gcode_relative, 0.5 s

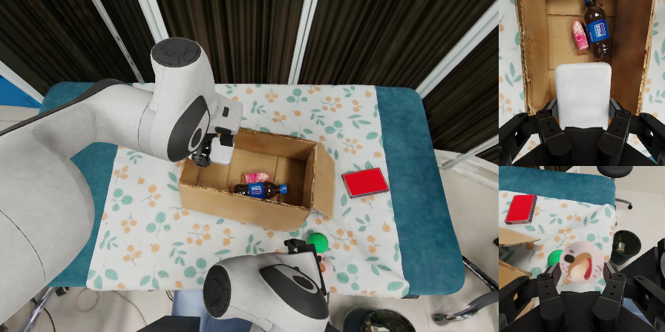R 263 -161 157, 12 -60 -79, -98 -21 1, 57. L 539 102 217, 0 0 -100, -99 14 0, 66. Camera 256 -13 839, 36 2 -93, 4 -100 -1

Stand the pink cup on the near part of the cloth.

T1 G91 G1 X-1.6 Y-1.2 Z-38.5 A0.2 B0.0 C6.4 S17.6
T2 G91 G1 X0.1 Y-0.4 Z-0.2 A0.0 B0.0 C0.0 S25.5
